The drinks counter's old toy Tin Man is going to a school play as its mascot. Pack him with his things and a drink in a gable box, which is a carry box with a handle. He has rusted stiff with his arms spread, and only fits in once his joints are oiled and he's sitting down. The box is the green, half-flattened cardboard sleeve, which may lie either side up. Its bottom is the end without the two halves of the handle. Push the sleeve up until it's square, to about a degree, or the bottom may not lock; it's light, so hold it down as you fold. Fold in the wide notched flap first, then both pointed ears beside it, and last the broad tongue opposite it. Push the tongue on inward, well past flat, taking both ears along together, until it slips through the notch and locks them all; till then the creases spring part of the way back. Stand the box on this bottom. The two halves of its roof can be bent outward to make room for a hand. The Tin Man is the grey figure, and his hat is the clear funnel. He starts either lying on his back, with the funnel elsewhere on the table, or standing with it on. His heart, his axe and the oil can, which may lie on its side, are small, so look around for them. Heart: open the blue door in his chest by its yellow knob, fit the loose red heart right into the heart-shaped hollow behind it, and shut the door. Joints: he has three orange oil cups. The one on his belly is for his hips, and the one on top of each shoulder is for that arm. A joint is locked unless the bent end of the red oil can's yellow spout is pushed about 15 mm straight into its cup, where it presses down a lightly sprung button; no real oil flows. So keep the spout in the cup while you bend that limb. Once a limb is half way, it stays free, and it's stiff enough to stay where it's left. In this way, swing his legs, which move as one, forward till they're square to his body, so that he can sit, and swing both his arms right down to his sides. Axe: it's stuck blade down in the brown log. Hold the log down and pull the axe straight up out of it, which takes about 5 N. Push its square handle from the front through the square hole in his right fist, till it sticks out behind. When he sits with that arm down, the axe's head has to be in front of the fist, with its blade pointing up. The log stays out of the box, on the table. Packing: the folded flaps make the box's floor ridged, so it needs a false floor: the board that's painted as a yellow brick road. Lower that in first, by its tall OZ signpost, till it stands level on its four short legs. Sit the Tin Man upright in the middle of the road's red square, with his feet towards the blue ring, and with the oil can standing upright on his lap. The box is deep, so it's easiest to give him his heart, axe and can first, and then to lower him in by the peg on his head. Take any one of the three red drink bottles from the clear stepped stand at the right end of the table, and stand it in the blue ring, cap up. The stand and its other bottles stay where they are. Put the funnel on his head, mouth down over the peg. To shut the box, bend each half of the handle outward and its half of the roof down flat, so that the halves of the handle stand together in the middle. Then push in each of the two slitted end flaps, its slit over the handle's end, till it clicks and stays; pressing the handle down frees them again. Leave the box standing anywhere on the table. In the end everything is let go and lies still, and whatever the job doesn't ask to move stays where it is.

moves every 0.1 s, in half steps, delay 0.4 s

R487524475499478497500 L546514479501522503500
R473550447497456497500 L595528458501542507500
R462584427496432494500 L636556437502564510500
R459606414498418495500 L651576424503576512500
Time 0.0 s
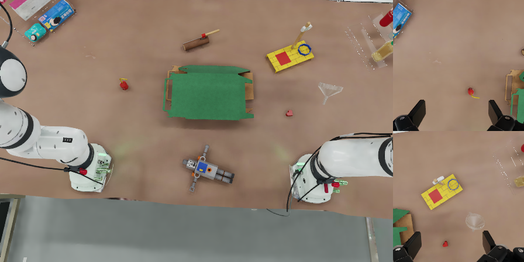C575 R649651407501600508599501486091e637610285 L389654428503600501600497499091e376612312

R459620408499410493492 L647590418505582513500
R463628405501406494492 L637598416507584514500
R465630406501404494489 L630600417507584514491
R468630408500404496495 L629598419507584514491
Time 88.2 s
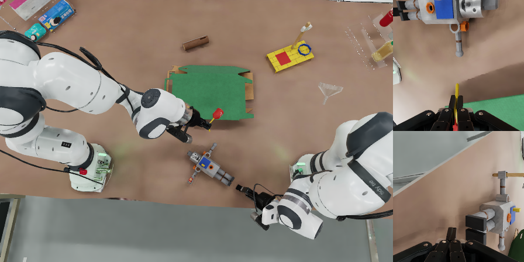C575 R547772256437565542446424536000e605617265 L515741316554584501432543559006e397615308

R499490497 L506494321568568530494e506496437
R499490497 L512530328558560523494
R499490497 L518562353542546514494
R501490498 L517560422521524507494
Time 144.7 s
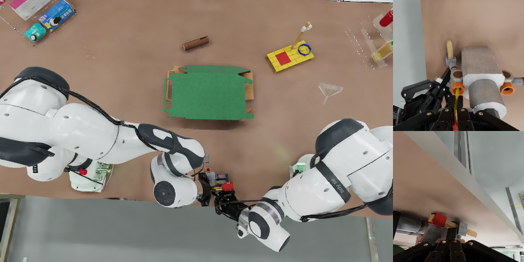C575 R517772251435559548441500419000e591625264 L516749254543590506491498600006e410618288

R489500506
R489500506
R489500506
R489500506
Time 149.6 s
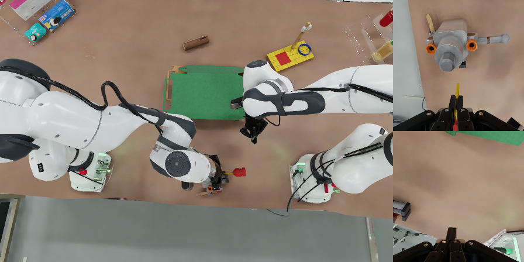C575 R559745303508580440595513529000e625611287 L526732271543590500494502600006e401614291

R402480459467602495500 L473516501
R402486450467596495500 L490496502
R401488442469592495500 L497486503
R393512420477562497500 L497486503
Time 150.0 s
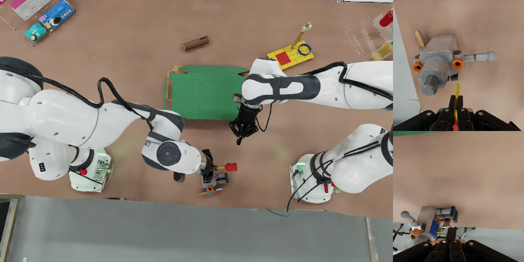C575 R541742300474569433596511474000e623611288 L517740273542591499498503600006e400613291

R385536404486534496500 L497486503
R418536423493514495500 L496486505
R446530453497504497500 L496486505
R472518484 L496486505
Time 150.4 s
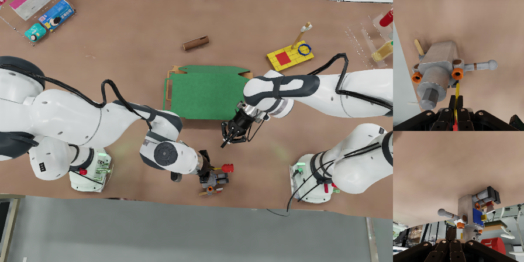C575 R524742295444559442573503432000e622611287 L516742273542591498499503600006e400614291

R485508500 L496486505
R489500500 L497486503
R492498499 L497486503
R493498497 L495488502
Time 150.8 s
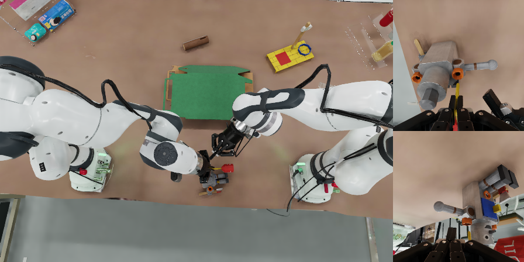C575 R515746285442559444570500428000e616612286 L516742273542591498499503600006e400614291

R493498497 L495488502
R493498497 L495488502
R493498497 L495488502
R493498497 L495488502
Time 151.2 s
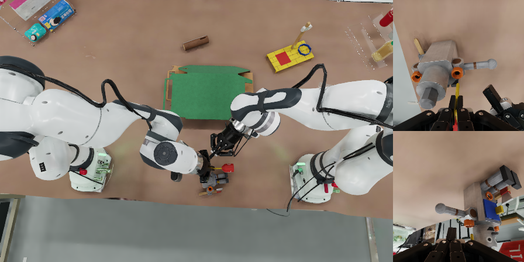C575 R514747286442559444570499428000e615613287 L516741273543590498499503600006e400614292

R493498495 L495488502
R496500494 L493488501
R498502495 L493492501
R499502493 L494496499
R499502493 L496500500
R499502493
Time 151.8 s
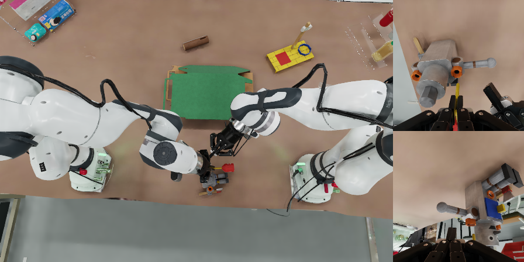C575 R514746286441559444569499427000e615613287 L516740273543590498499502600006e399613291

R499502493
R499502493
R500502496
hold
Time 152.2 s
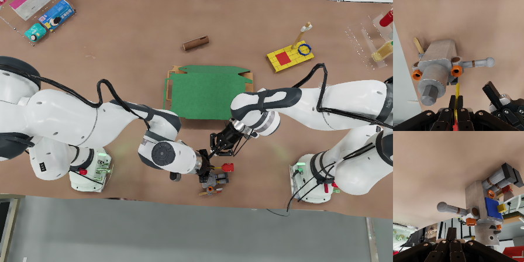C575 R514746286441558444569500427000e615613287 L516740273544590499499502600006e398613291

hold
hold
hold
L496504498
L495510496503498499494
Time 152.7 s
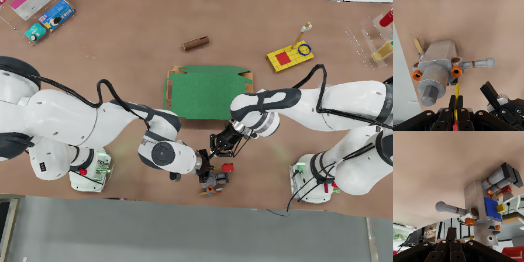C575 R514746285441559444569500428000e615613287 L515740273544590499499502600006e398613291

L494514493
L494516493503498497494
L498518495
L502518495
L505520493
L508522492
L508518491
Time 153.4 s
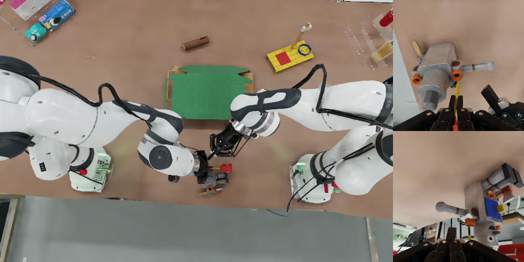C575 R514747285441559444569500428000e615613287 L514741273544590502499499600006e399613291

L511514490
L513510490
L513508490
L513508490
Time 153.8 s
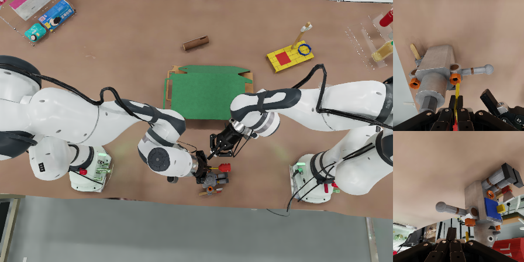C575 R514747285441559444569500428000e615613287 L513743273544590503498498600006e399613292

L513508490
L513508490
L514508493
L514508493
L514508493
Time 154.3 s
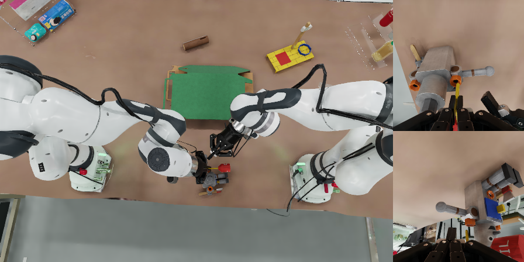C575 R514747285441559444569500428000e615613287 L513743273544590503498498600006e400614292

L514506493
L514504493
L511502494
L511504494
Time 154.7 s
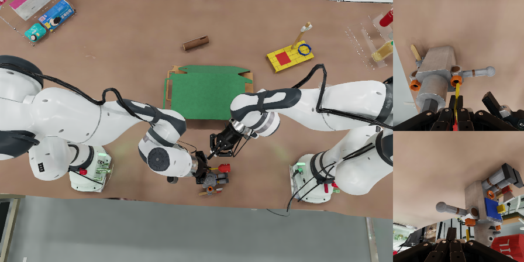C575 R514747285441559444569500428000e615613287 L513744273544590502498499600006e400614292

L511504494
L511504494
L511504494
L511504494
L511504496
L508502497
L505502498
hold
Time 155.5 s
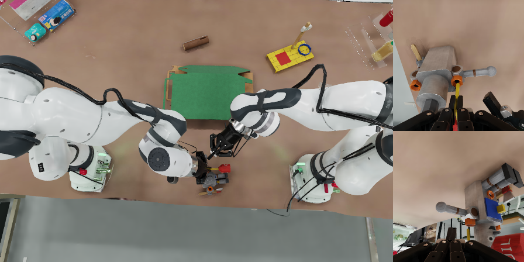C575 R514747285441559444569500428000e615613287 L513744273545589502498499600006e401614292

hold
hold
hold
L502502501
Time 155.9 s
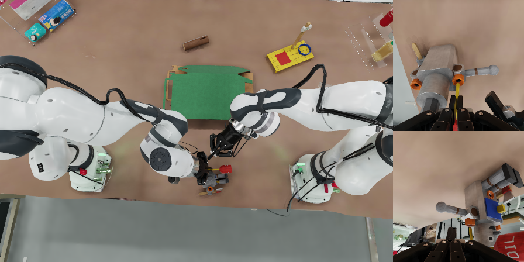C575 R514747285441559444569500428000e615613287 L514744272545589501498500600006e402614292

L502506501
L500510500
L500512500
L500514500
L501514498
L502514496
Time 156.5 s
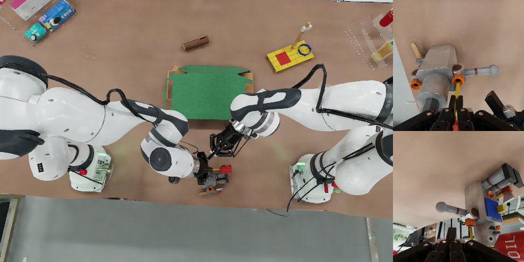C575 R514747285441559444569500428000e615613287 L514745272545589501499499600006e402614292

L502512496
L503512497
L502514496
L499516497
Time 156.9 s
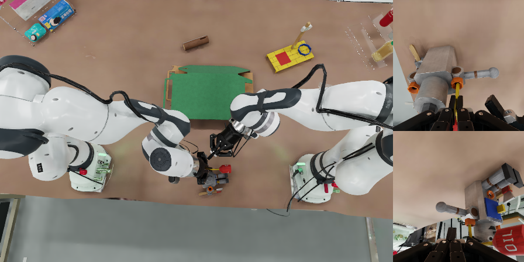C575 R514747285441559444569500428000e615613287 L514747273545589501499499600006e404615293

L499520497
L497520497
L497520497
L497520497
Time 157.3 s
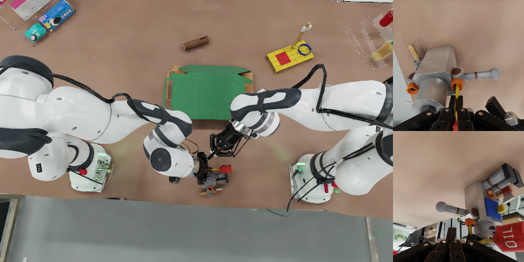C575 R514747285441559444569500428000e615613287 L515747273546589501498500600006e405615293

L497516497
L497512497
L497506497
L499502497
